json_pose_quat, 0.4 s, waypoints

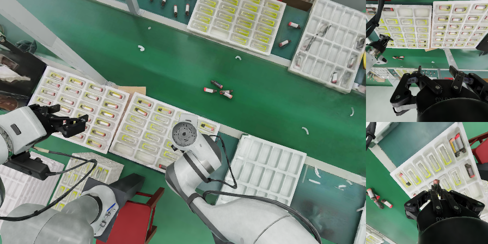R 405 82 94, 0 -2 -100, -84 55 -1, 14. L 350 417 398, 48 -1 -88, -1 100 -2, 88. Camera 367 76 930, 13 6 -99, 36 -93 -1
{"right": {"position": [0.405, 0.082, 0.094], "rotation": [0.005, 0.475, -0.880, 0.009], "gripper": 0.014}, "left": {"position": [0.350, 0.417, 0.398], "rotation": [0.247, -0.009, 0.969, -0.006], "gripper": 0.088}}

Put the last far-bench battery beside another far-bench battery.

{"right": {"position": [0.309, 0.110, 0.088], "rotation": [0.007, 0.675, -0.737, 0.007], "gripper": 0.000}}
